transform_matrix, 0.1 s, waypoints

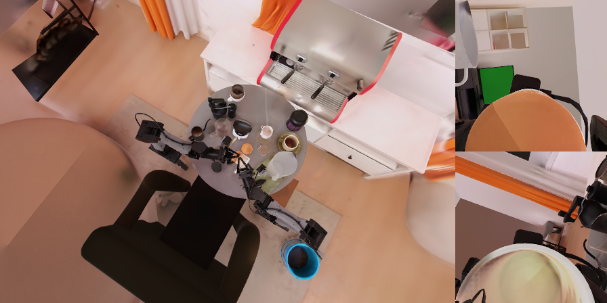R 137 -73 290, 68 73 8, 30 -18 -93, 61. L 140 -48 290, 34 -92 19, -7 18 98, 78. Camera -78 -115 1263, 22 13 -97, 51 -86 0
right matrix: 0.670 0.304 0.677 0.137 -0.655 -0.185 0.732 -0.073 0.348 -0.935 0.076 0.290; gripper: 0.061
left matrix: 0.938 -0.066 0.339 0.140 0.346 0.183 -0.920 -0.048 -0.001 0.981 0.195 0.290; gripper: 0.078

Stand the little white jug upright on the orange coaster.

right matrix: 0.672 0.306 0.674 0.137 -0.651 -0.189 0.735 -0.075 0.352 -0.933 0.073 0.289; gripper: 0.056
left matrix: 0.941 -0.059 0.333 0.140 0.338 0.170 -0.926 -0.048 -0.002 0.984 0.180 0.285; gripper: 0.098
